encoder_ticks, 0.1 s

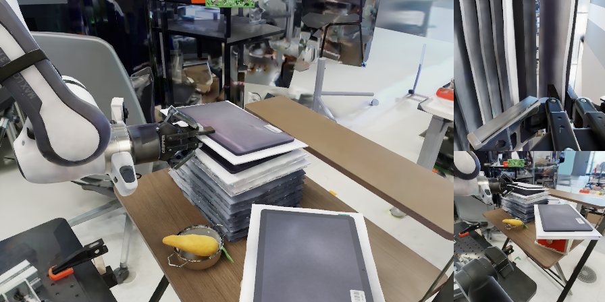R joints 58 27 -31 -139 -141 117 -90, 608 151 201, 99 -11 -10, 10 -2 99, 13. Camera 240 -432 572, 50 70 -51, 81 -58 0
2713,2353,1690,463,442,3384,1021,13

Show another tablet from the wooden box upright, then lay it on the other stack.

2707,2376,1696,490,449,3406,1007,0
